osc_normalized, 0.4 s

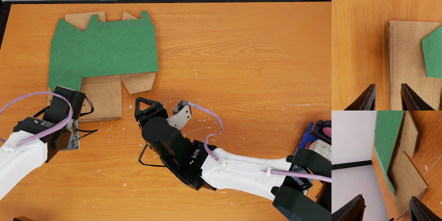R 313 65 120, 79 46 -40, -35 -20 -92, 49. L 292 271 59, 44 23 -86, 88 6 47, 27. Camera -7 -6 850, 40 2 -92, 0 -100 -2

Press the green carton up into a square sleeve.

[0.000, 0.000, 0.000, 0.000, 0.000, 0.000, -0.06, 0.003, 0.079, 0.123, 0.198, -0.109, -0.382, 0.57]
